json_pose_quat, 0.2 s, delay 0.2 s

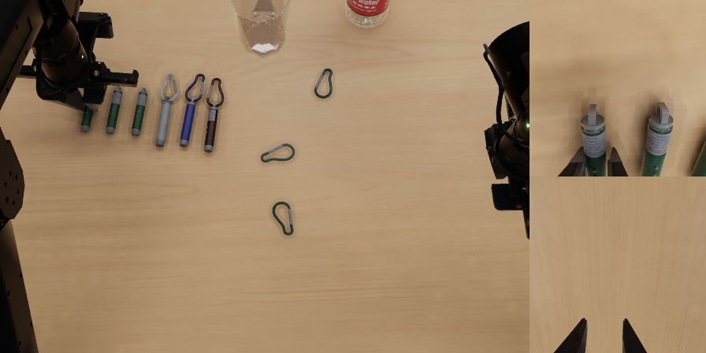R 262 -241 103, 0 0 -100, -100 0 0, 19. L 426 285 15, -9 1 -100, -13 -99 0, 12. Camera 0 2 864, 35 4 -94, -2 -100 -5
{"right": {"position": [0.262, -0.241, 0.103], "rotation": [0.000, 0.706, -0.708, -0.001], "gripper": 0.019}, "left": {"position": [0.426, 0.285, 0.015], "rotation": [0.001, -0.997, 0.066, 0.045], "gripper": 0.012}}

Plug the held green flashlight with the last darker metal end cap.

{"right": {"gripper": 0.020}, "left": {"position": [0.428, 0.285, 0.014], "rotation": [0.001, -0.997, 0.064, 0.042], "gripper": 0.000}}
